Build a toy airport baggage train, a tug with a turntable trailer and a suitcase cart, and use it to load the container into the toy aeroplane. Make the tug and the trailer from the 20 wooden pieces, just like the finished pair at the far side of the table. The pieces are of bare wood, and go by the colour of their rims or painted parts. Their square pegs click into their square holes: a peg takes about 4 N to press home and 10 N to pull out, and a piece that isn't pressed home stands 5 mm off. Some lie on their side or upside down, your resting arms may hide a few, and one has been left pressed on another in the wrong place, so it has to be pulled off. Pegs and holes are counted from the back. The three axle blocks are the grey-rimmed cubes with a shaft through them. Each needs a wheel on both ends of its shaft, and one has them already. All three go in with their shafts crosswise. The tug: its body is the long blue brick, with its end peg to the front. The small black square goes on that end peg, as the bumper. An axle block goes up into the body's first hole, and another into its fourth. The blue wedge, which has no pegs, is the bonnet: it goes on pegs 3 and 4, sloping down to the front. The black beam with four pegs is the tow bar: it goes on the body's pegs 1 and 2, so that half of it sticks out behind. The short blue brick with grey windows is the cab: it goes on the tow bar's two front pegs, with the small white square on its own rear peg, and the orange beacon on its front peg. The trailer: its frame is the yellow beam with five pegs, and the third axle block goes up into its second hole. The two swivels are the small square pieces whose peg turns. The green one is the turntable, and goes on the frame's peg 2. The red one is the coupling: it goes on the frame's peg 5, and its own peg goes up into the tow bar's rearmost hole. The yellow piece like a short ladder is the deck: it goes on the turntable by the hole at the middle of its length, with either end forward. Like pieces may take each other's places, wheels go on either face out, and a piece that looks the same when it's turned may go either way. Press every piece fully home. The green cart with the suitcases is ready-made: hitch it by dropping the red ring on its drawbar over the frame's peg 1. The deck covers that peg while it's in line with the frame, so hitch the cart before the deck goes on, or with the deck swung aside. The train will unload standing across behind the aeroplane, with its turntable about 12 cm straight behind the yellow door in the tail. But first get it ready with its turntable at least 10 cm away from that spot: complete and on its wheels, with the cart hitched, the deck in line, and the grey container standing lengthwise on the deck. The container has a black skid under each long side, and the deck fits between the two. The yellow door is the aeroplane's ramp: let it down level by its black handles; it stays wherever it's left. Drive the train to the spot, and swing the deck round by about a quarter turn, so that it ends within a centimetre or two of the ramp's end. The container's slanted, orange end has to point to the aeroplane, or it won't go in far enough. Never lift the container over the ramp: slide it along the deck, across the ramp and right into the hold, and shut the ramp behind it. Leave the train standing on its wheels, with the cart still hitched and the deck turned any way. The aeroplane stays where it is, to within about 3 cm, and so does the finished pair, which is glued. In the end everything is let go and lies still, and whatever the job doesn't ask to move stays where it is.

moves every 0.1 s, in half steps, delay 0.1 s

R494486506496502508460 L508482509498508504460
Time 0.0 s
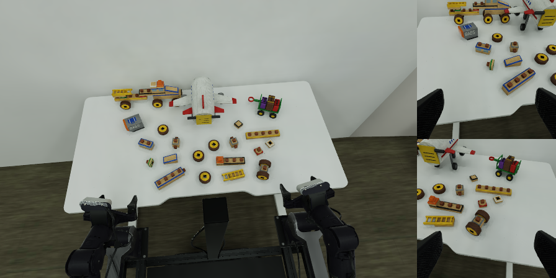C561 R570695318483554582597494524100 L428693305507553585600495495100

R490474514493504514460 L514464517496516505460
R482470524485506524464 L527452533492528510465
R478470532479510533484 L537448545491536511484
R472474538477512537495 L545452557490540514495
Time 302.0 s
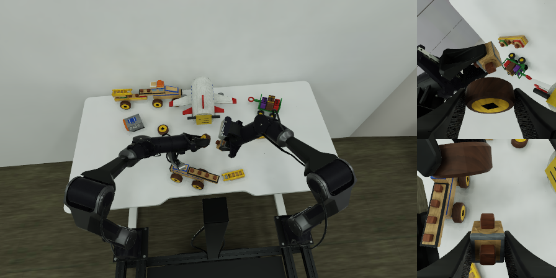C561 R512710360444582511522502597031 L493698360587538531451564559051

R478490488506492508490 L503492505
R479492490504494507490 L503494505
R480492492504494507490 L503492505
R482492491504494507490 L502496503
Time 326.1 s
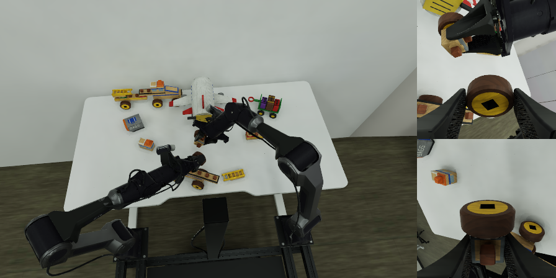C561 R489710367442582497581556484031 L490696341568544559566428478051

L533494514519488497490
L526502528524476501490
L515510541529464505490
L489514548529458512490
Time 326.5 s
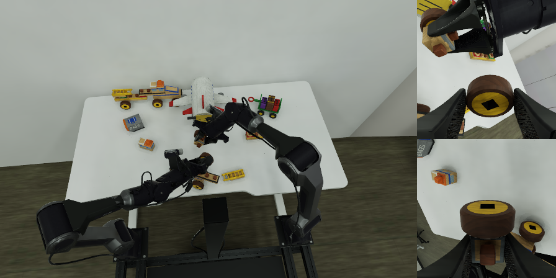C561 R489710367442582497581556484031 L496698342564537567567430475051

L474516548527458518490
L467516541522462522490
L468512531518468519490
L473504525515474516490
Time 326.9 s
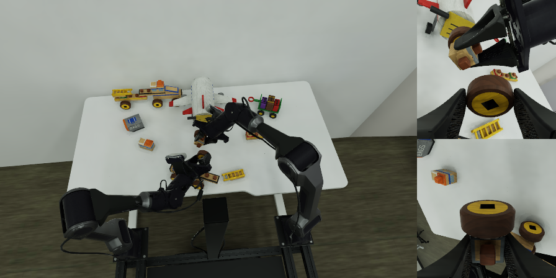C561 R489710367442582497581556484031 L493704347544535583579442482051

L484494520511484509490
L490490521509488506490
L494488521508490504490
L497488521507490503490
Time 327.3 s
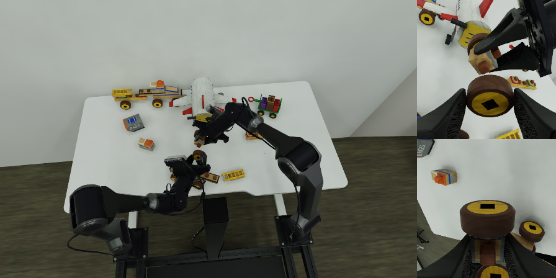C561 R489710367442582497581556484031 L489707349533534588586450488051

L497488521507490503490
L495488522507490503490
L495488522507490503490
L499486520506492501490
